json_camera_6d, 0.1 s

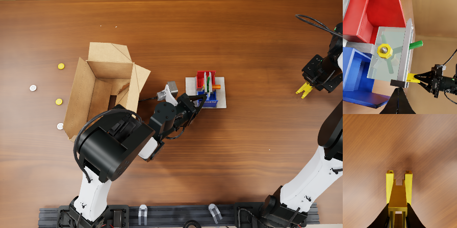R 442 -96 906, 9 24 97, 69 69 -23, 13. L 97 -49 887, 74 -53 42, 18 -44 -88, 0. Camera 908, 0 -30 -95
{"right": {"position": [0.442, -0.096, 0.906], "rotation": [0.721, -0.686, 0.099, 0.687, 0.688, -0.234], "gripper": 0.013}, "left": {"position": [0.097, -0.049, 0.887], "rotation": [-0.649, -0.724, 0.234, 0.178, -0.443, -0.879], "gripper": 0.000}}

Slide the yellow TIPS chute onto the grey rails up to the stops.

{"right": {"position": [0.363, -0.139, 0.863], "rotation": [0.575, -0.815, 0.073, 0.813, 0.560, -0.160], "gripper": 0.000}, "left": {"position": [0.097, -0.049, 0.887], "rotation": [-0.649, -0.724, 0.234, 0.177, -0.443, -0.879], "gripper": 0.000}}
